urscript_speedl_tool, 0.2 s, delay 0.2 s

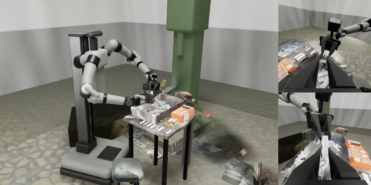R 84 657 1714, 41 16 90, 91 -4 -41, 22. L 96 625 1743, -18 21 -96, -98 -11 16, 22. Camera 832, 0 34 94, 100 0 0

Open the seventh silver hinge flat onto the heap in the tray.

speedl(in_tool([0.001, -0.010, -0.009, -0.70, -0.03, -0.30]), a=5) # right
rq_move(212) # right
speedl(in_tool([-0.007, 0.000, -0.005, 0.51, 0.02, -0.52]), a=5) # left
rq_move(255) # left
